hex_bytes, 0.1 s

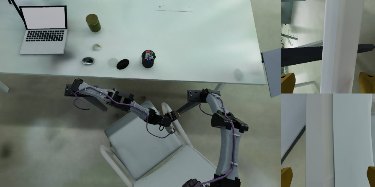R 236 847 -279, -35 84 -41, -55 16 82, 85. L 233 1128 122, 81 58 11, -51 78 -36, 73. Camera 1028, 0 97 26, 100 0 0

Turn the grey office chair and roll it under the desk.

7FE7FE8178008008001A080080081A800800800367
